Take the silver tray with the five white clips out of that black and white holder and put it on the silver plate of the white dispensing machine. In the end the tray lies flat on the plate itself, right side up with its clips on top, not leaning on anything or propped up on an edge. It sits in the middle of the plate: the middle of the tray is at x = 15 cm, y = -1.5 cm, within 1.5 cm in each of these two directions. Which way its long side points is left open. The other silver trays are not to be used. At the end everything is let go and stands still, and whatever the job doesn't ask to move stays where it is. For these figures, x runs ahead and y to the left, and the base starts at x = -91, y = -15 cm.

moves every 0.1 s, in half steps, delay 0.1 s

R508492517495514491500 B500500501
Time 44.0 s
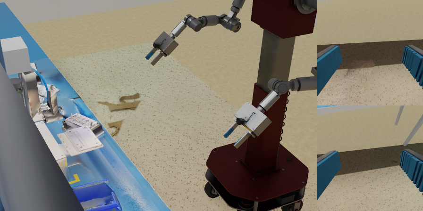C531 R493760801432568472465503594075e600721852 L579772632431565468460503592074e693724678 E500537

R516488533488526482500 L503504503
R527478553480544472500e489498491 L503504503
R535472570475560463500e478494480 L502504501
R539466576475564458500 L502504501
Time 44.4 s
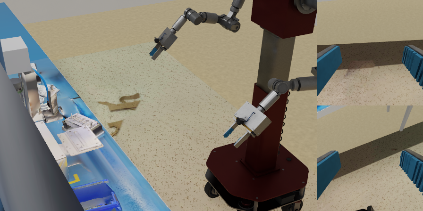C531 R497756811438576482493517598075e598720850 L579772632431565468460503592074e693724678 E500537

R539464576471566457500 L501504503
R539464576471566457500
R539464576471566457500
R540462574471568457500
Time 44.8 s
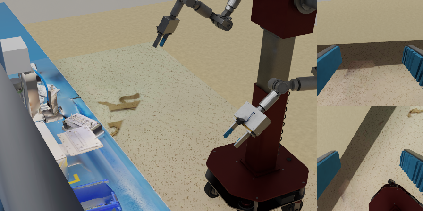C531 R506747828459591491549531581075e588716843 L579772632431565468460503592074e693724678 E500537

R540462574470566459500
R540460574470566459500
R539462576471568457500
R534464567473560462500
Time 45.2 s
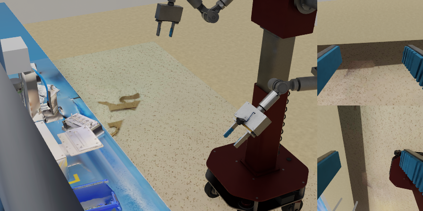C531 R515738844483597484590522537075e573707843 L579772632431565468460503592074e693724678 E500537

R530466561474554465500
R522476545483540475500
R516484529488526482500
R508496512493512491500
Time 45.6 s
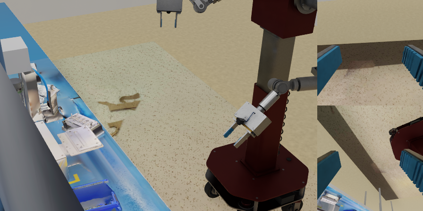C531 R520732857497596473600503500075e562699849 L579772632431565468460503592074e693724678 E500537

Re502502510
R502504496
R502504496
R501504498
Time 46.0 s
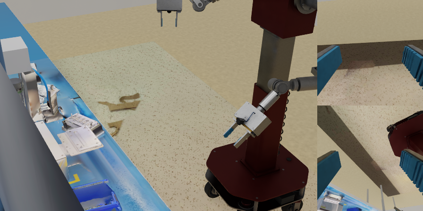C531 R521731857498596471600500496075e561698850 L579772632431565468460503592074e692724678 E500537

R501504498
hold
B505500503
B510501507
B514501509
B517502511
B517502511
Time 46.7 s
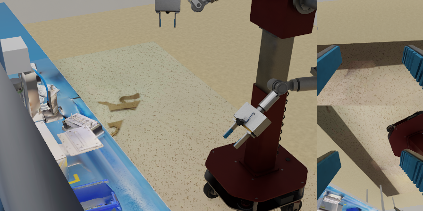C531 R518732855499596471600500497075e559698848 L579772630432565467459503591074e691724678 E500537

B518502511
B518502511
B518502511
B518502511
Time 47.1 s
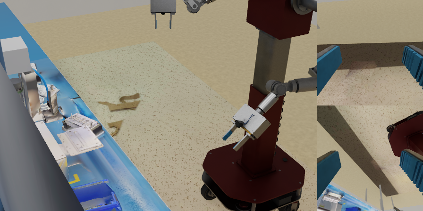C531 R512732849500596471600500500075e552698844 L577772626432565466457503590074e689724676 E500537

B517502511
B517502511
B517502512
B518502512
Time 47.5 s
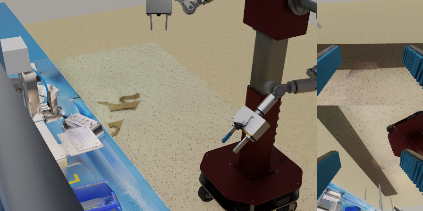C531 R506732844500596471600500502075e547698839 L576772622433565464455503589074e687724675 E500537

B518502511
B518501511
B518501511
B518501511
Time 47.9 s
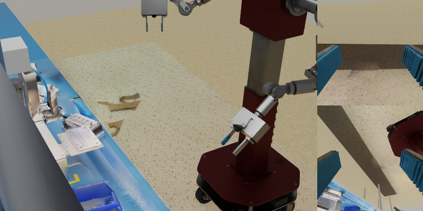C531 R499732838501596471600500504075e541698835 L575772618434565463453503588074e685724673 E500537

B518502511
B518502511
B518502511
B518502511
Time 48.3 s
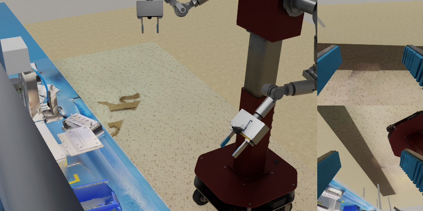C531 R493732832502596471600500507075e535698830 L574772614435565461451503587074e682724672 E500537

B517502512
B517502511
B517502511
B518502511
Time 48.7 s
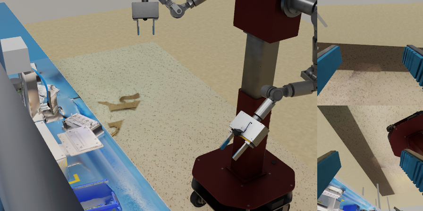C531 R488732826502596471600500509075e529698825 L574772610436565460449503586074e680724670 E500537

B518502511
B518502512
B518502512
B518502511
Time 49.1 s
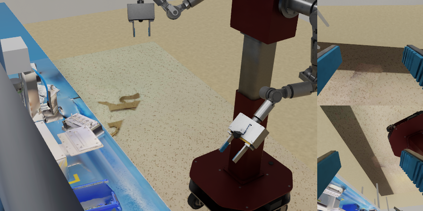C531 R482732820503596471599500511075e523698820 L573772606437565459447503585074e678724669 E500537

B518502511
B518502511
B517502511
B517502511
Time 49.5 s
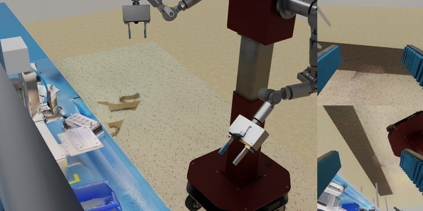C531 R477732814504596471599500513075e518698814 L572772602438565457445503584074e676724667 E500537

B517501511
B518501511
B518501512
B518502512
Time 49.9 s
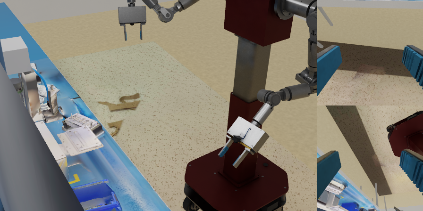C531 R471732808504596471599500516075e513698809 L572772598439565456443503582074e674724665 E500537

B518502511
B518502511
B518502511
B518502511
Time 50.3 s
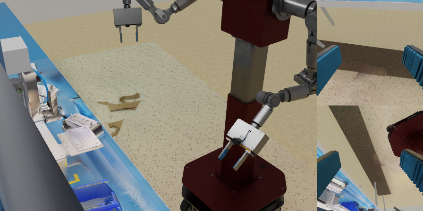C531 R466732801505596471598500518075e507698804 L571772594440565454442503581074e672724663 E500537

B518502511
B518502511
B518502512
B518502511
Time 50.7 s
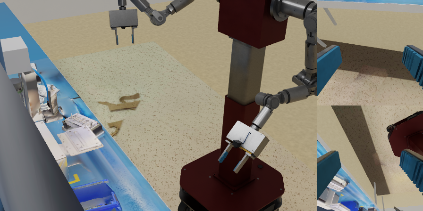C531 R461732795506596471598500520075e502698798 L571772590441565453440503580074e670724661 E500537

B517502511
B517502511
B517502511
B518501511
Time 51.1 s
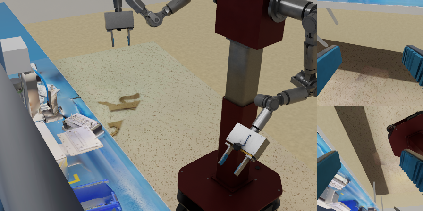C531 R456732788506596471598500522075e497698792 L571772586442565452438503578074e668724660 E500537

B518501512
B518501512
B518502512
B518502511
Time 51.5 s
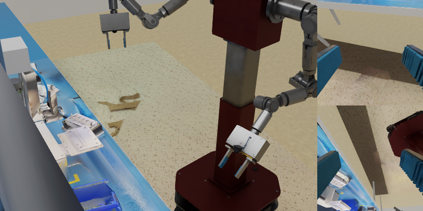C531 R451732781507596471597500524075e492698786 L570772582443565450436503577074e666724658 E500537

B518502511
B518502511
B518502511
B518502511
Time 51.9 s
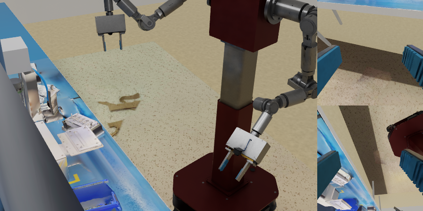C531 R447732775508596472596500527075e488698780 L570772577444565449434503576074e664724656 E500537

B518502511
B518502511
B518502511
B518502512
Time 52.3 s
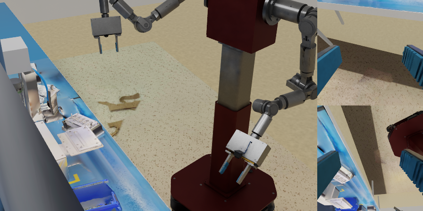C531 R442732767508596472596500529075e483698774 L570772573445565448433503574074e663724654 E500537

B518501512
B518501511
B517501511
B517502511
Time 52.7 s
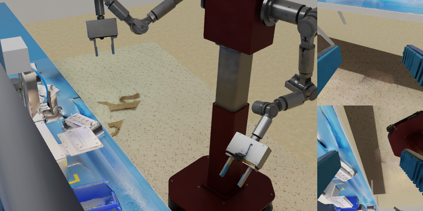C531 R438732760509596472595500531075e479698768 L570772569446565447431503572074e661724651 E500537

B517502511
B518502511
B518502511
B518502511
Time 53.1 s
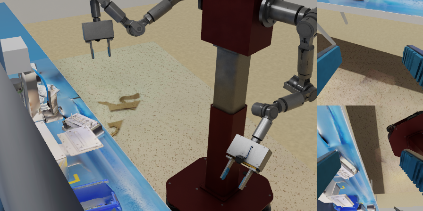C531 R434732753510596472594500533075e474698762 L571772565448565445430503571074e659724649 E500537

B518502511
B518502511
B518502512
B518501512
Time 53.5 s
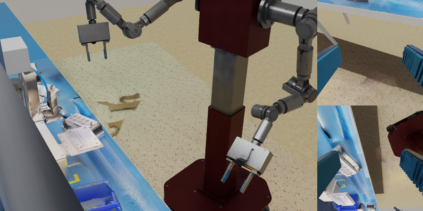C531 R430732746510596472594500535075e470698755 L571772561449565444428503569074e658724647 E500537

B518501512
B518501511
B518502511
B518502511
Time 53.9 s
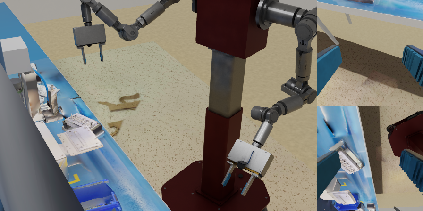C531 R426732738511596473593500537075e466698749 L571772557450565443426503568074e656724645 E500537

B518502511
B518502511
B518502511
B518502511
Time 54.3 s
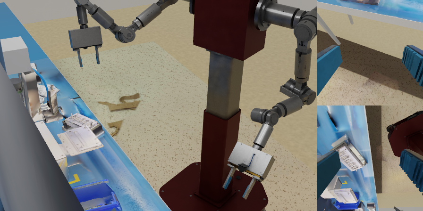C531 R423732731511596473592500539075e462698742 L572772552451565442425503566074e654724643 E500537

B518502512
B518501511
B518501511
B518501511
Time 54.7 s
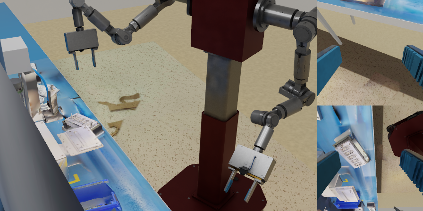C531 R419732723512596473591500542075e459698735 L572772548453565441423503564074e653724640 E500537

B518502511
B517502511
B517502512
B517502512
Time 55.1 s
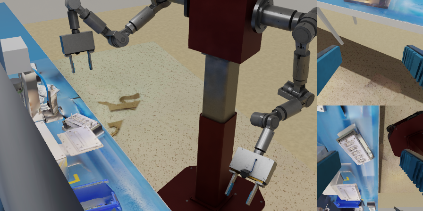C531 R416732716513596473590500544075e455698729 L573772544454565440422503562074e651724638 E500537

B518502512
B518502512
B518501511
B518501511
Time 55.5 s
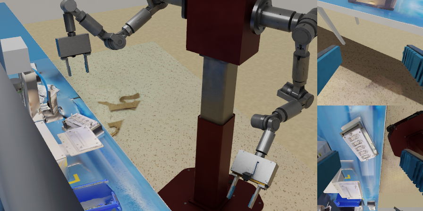C531 R413732708513596474589500546075e452698722 L574772540456565439421503561074e650724636 E500537

B518501511
B518502511
B518502511
B518502511
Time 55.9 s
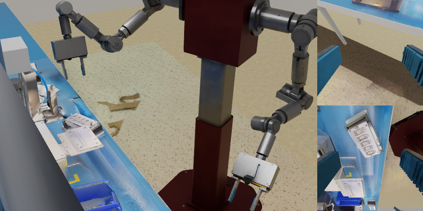C531 R410732700514596474588500548075e449698715 L575772536457565438419503559074e649724633 E500537

B513501508
B508501505
hold
hold
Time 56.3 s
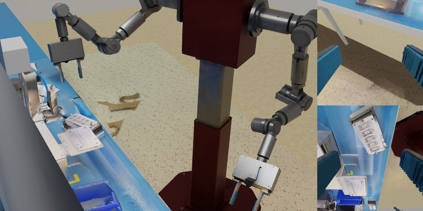C531 R408732694514596474587500549075e446698710 L575772533458565437418503558074e648724632 E500537

hold
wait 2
R505514497498496501500
R509528491498494501500
R513550484497488502500
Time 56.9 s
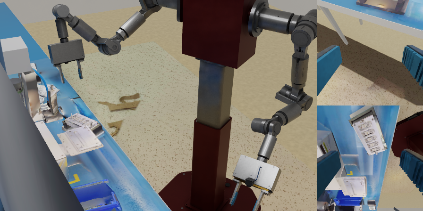C531 R408734694514596474587501550075e448700711 L576772533458565437418503557074e648724632 E500537

R518570477493480505500
R523586474491472509500
R525596470490466510500
R525594473490468507500
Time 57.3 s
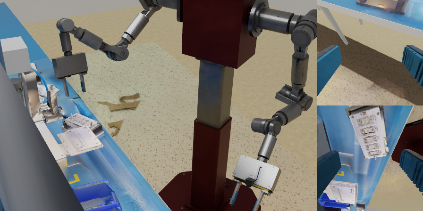C531 R412749689514595471576508565075e456708714 L576772533458565437418503557074e648724631 E500537

R524592476490470507500
R518580480493480505500
R512566486497490502500
R509546491
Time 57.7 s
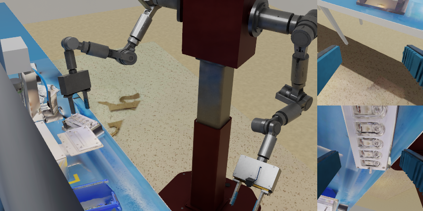C531 R416768684515594469562516577075e464714719 L576772533458565437418503557074e648724632 E500537

R507530495
R502514496
hold
hold
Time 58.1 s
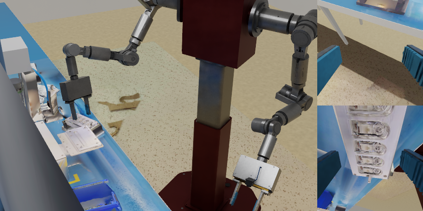C531 R417773682515594468561516578075e466715719 L576772533458565437418503557074e648724632 E500537

hold
R500502500
R501506502
R500506500
R502506499
R502506499
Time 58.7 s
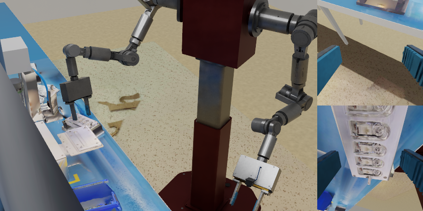C531 R417774682515594468561516578075e466716720 L576772533458565437418503557074e648724632 E500537

R503508500
R503508500
R500508500
R500506500
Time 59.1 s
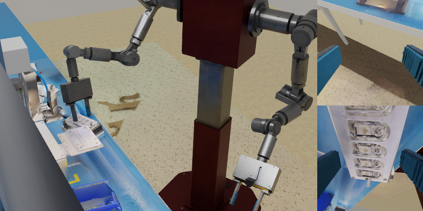C531 R417776682515593468561516578075e467716720 L576772533458565437418503557074e648724632 E500537

R500506500
R500508500
R500506500
R498504497
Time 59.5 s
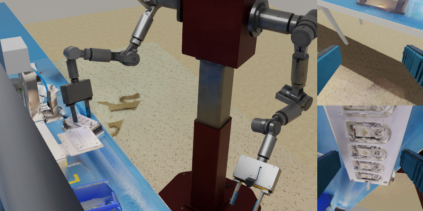C531 R417777682515593468561516578075e467716720 L576772533458565437418503557074e648724632 E500537

R497504495
R495504496
R495502496
R498500497
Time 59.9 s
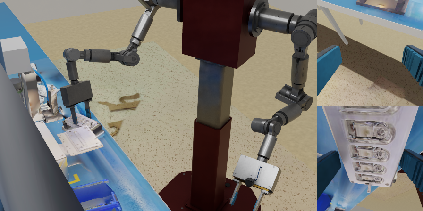C531 R417778681516593468561516578075e467716720 L576772533458565437418503557074e648724632 E500537

R498502497502500499500
R497504495
R497502495502500499500
R498502497502498496500
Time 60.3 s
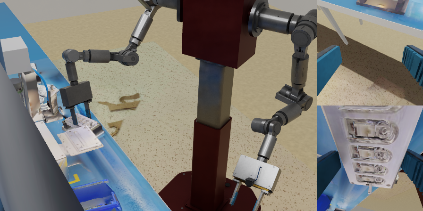C531 R417779680517594469561514578075e466715719 L576772533458565437418503557074e648724632 E500537

R496504498505500494500
R497504500505500497500
R499504498503500498500
R499508498505500497500
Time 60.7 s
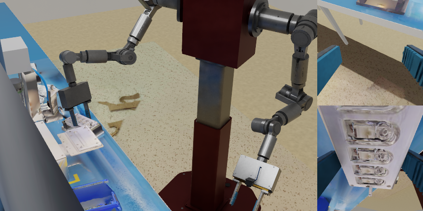C531 R417780680521594473561510578075e463713717 L576772533458565437418503557074e648724631 E500537

R497506500507500495500
R498504501505500497500
R500506500505498497500
R500506500505498497500
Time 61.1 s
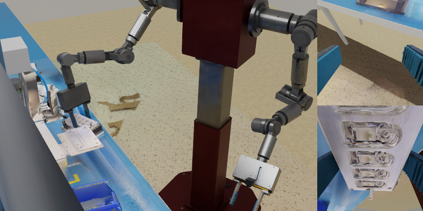C531 R417781680524594476561504579075e460711716 L576772533458565437418503557074e648724631 E500537

R500506500505500497500
R500506500505500497500
R500502500503500498488
R498500501502502499488
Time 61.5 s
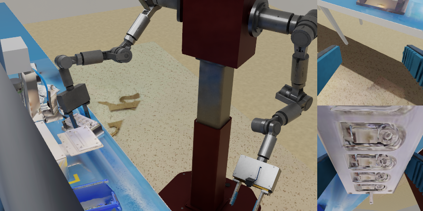C531 R417782680526594480560500580074e458710715 L576772533458565437418503557074e648724631 E500537

R498500501500500500490
R500500500498500501490
R500500500500500500490
hold
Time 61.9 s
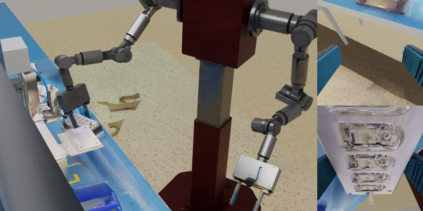C531 R417782680526594480561500579073e458709715 L576772533458565437418503557074e648724631 E500537

hold
hold
hold
R500484500
R500466500
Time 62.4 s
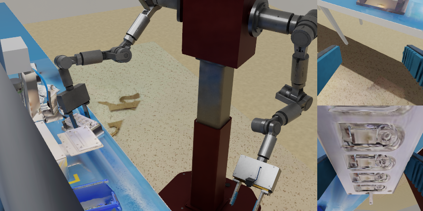C531 R417782680526594481561499580073e458709715 L576772533458565437418503557074e648724631 E500537

R499440498500508500490
R499418498500518500490
R500404497502540499490
R502396499502560499490
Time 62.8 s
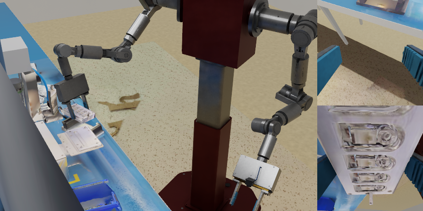C531 R416767681523595478570499571073e459709712 L576772533458565437418503557074e648724631 E500537

R510418476502566499490
R521446449502568496490
R528468432500568497490
R528486429502568499490
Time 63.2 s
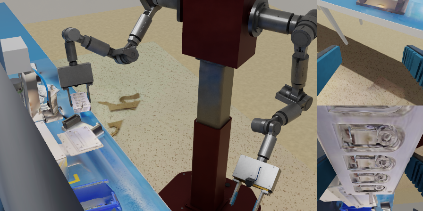C531 R419752674511595470596497526073e467707702 L575772533458565437418503557074e648724631 E500537

R530496428503566498490
R530498428502566499490
R532500427502566499490e572498477
R532500424503568498490e560496485
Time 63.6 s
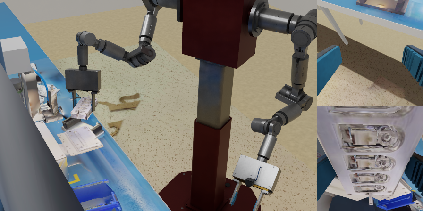C531 R425751658496595470596495473073e483706692 L576772533458565437418503557074e648724631 E500537

R527502420502566499490
R525502417502566499490
R515502409503562498490
R503502403502558499490
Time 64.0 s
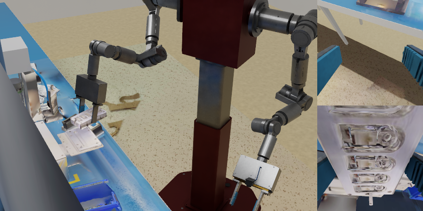C531 R431751640484596477569494428073e490704689 L576772533458565437418503557074e648724631 E500537

R489504415501538502490
R480504429501516502490
R480510453500506500490e452476490
R482510474e455490502
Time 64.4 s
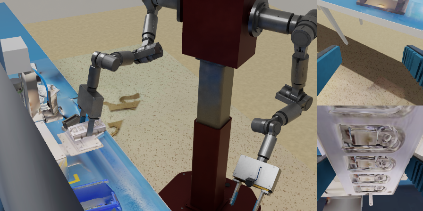C531 R430753622480596482550494413073e485697683 L576772533458565437418503557074e648724632 E500537

R492508491
R496500498
hold
hold
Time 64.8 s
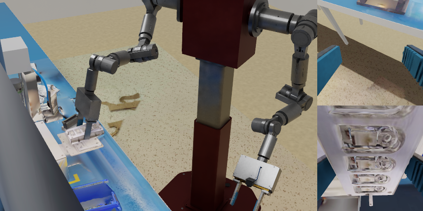C531 R428754620480596482550495413073e480696683 L576772533458565437418503557074e648724632 E500537

R496502501
R494502502
R494502502
R494502502
R494502502e476502512
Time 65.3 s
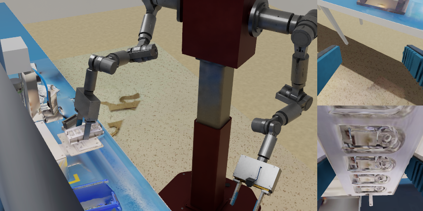C531 R427755620479596482549494413073e479696684 L576772533458565437418503557074e648724632 E500537

R494502502e473504514
R494504502
R497506502
R498504501
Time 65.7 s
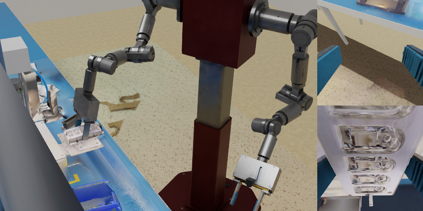C531 R426755620479596482550495413073e476697686 L576772533458565437418503557074e648724632 E500537

R500504500
R500504500e484502509
R500504500e481502511
R498506501
